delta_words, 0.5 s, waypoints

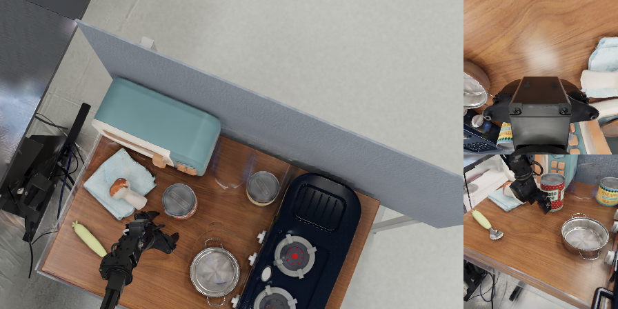R -139 1402 70, 25 94 22, -69 1 72, 48. Camera 1444, 0 99 16, 100 0 0

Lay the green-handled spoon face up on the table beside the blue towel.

R right 16 up 78 near 29 tipaway 1 open 1
